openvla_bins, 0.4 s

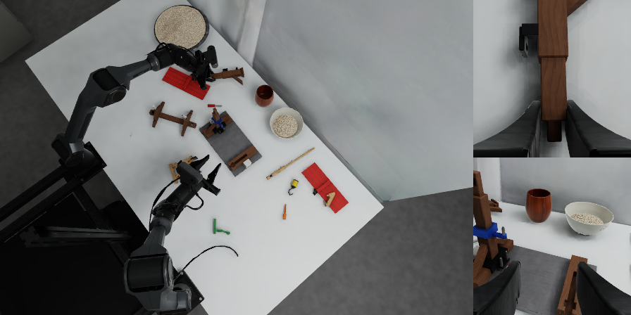R -81 18 1006, 58 -67 46, 80 57 -19, 44. L -103 -329 1236, 48 15 87, 16 95 -26, 18. Camera 1132, 0 -26 -97

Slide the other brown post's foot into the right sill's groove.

128 128 128 128 128 128 111 126 146 69 91 134 99 0
